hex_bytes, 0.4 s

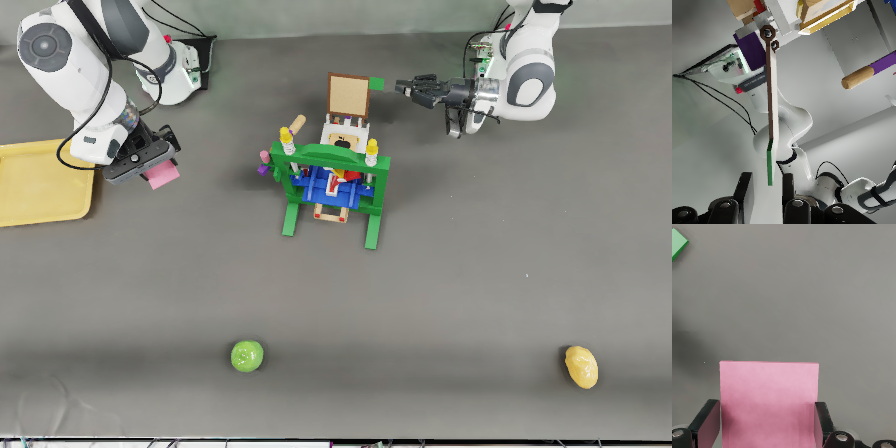R -412 765 390, -2 100 -1, -85 -3 -53, 61. L 127 841 640, -98 1 17, -16 -42 -89, 20. Camera 1061, -4 95 32, 100 4 0

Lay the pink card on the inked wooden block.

7EB5B57998097FA687C06800800800800800800C2D
